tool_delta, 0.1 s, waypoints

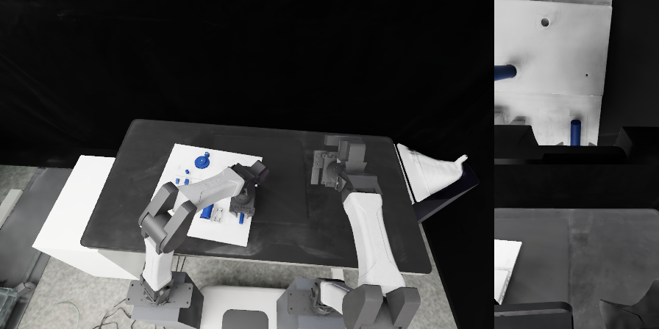R 268 706 437, 3 69 72, 100 0 -4, 72. L 5 877 377, 3 99 16, 99 0 -13, 34. Camera 913, 2 83 56, 100 -3 0

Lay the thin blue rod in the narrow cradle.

R500500500500500500500 L503498509500500501500
